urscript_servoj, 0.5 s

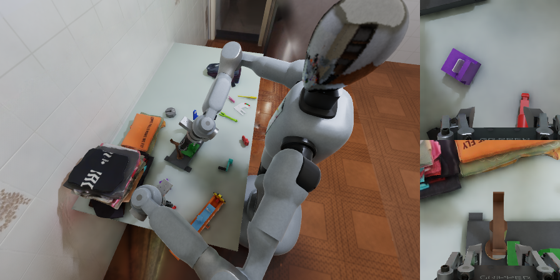R joints 22 84 -78 97 149 13 78, 493 69 153, 50 -5 -87, -12 -99 -1, 41. L joints 43 -17 2 -98 4 2 73, 441 352 119, 15 -28 -95, -95 22 -22, 61. Camera 134 540 1041, 21 -53 -82, -93 -38 0
servoj([0.3807, 1.4611, -1.3554, 1.6864, 2.5996, 0.2350, 1.3530]) # right
rq_move(153) # right
servoj([0.7572, -0.2994, 0.0338, -1.7085, 0.0649, 0.0421, 1.2807]) # left
rq_move(102) # left

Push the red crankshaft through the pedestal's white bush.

servoj([0.3817, 1.4616, -1.3569, 1.6860, 2.6015, 0.2352, 1.3514]) # right
rq_move(151) # right
servoj([0.5959, -0.3096, 0.1747, -1.6958, 0.1750, 0.0630, 1.3974]) # left
rq_move(99) # left
